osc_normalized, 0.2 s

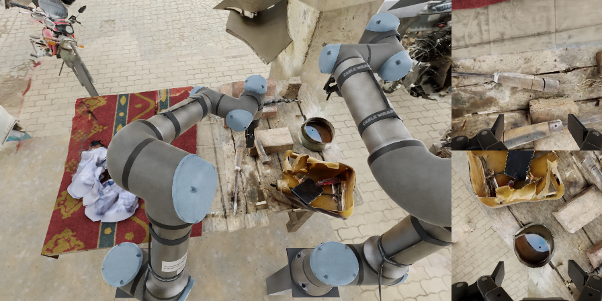R 549 -427 311, -1 0 -100, 45 90 0, 87. L 506 -90 132, 0 0 -100, 100 -1 0, 87. Camera -106 16 990, 54 -1 -84, 0 -100 1

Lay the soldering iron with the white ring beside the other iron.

[0.000, 0.000, 0.000, 0.000, 0.000, 0.000, -1.00, -0.100, 0.033, -0.020, 0.000, 0.001, 0.307, -0.99]
